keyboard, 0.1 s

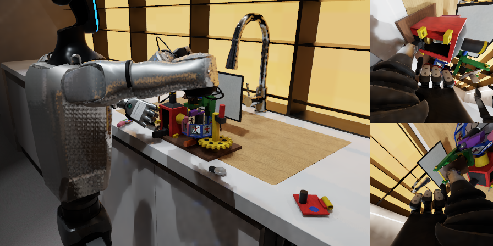R 12 166 861, 53 73 44, 5 49 -87, 25, tips -6 -76 142, -5 -116 143, 3 -82 91, 19 -84 92, 32 -91 85. L -92 330 923, 53 71 46, 65 1 -76, 22, tips -3 84 137, -1 121 139, 6 89 85, 19 95 85, 32 100 78. Camera 378, 0 33 94, 100 0 0

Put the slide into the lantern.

R> z3 L> a10 r4 w8 k1 q3 j2 z4
